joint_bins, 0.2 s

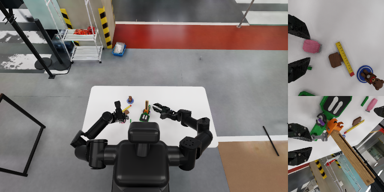R joints -55 -42 96 -64 -7 -27 -11, 557 -96 57, 60 72 -34, 63 -18 75, 17. L joints -21 40 -36 -107 117 36 81, 415 184 40, 28 0 -96, 25 -97 7, 51. Camera -189 -4 1384, 54 0 -84, 1 -100 1

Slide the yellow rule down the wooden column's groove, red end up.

128 128 128 128 128 128 128 43 125 122 127 133 135 102 136 76
